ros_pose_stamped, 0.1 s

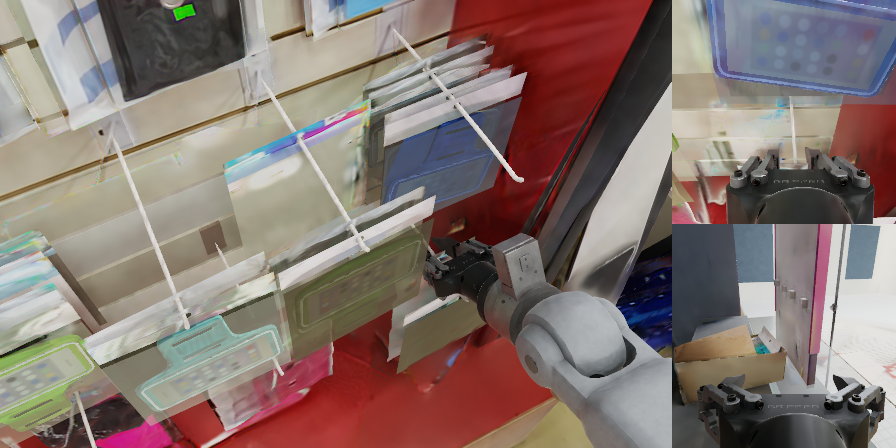R 420 -340 693, 93 26 -27, 27 -96 -1, 102. L 589 710 323, 71 42 -56, 51 -86 0, 31. Camera 123 793 1071, 55 5 -83, 7 -100 -1
right_pose: {position: {x: 0.4197, y: -0.3400, z: 0.6929}, orientation: {x: -0.789, y: -0.106, z: -0.600, w: 0.086}}
right_gripper: {position: 0.1018}
left_pose: {position: {x: 0.5895, y: 0.7100, z: 0.3225}, orientation: {x: -0.853, y: -0.235, z: -0.450, w: 0.124}}
left_gripper: {position: 0.0306}

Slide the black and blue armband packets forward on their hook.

left_pose: {position: {x: 0.5706, y: 0.6927, z: 0.3250}, orientation: {x: -0.859, y: -0.230, z: -0.442, w: 0.120}}
left_gripper: {position: 0.0297}
